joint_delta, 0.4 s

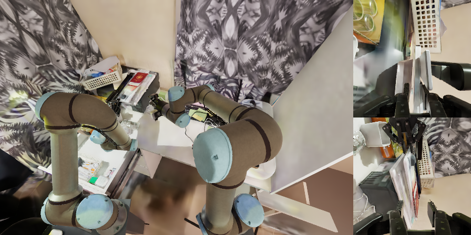R joints 109 -73 96 -7 70 -95, 583 139 257, 74 62 -26, 20 17 96, 42. L joints 84 -47 126 -256 -92 87, 642 369 184, 99 -12 -6, 7 6 100, 23. Camera -100 -9 919, 63 -1 -77, -1 -100 1

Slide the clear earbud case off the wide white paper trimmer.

R500500500500500500501 L498500534466501500478
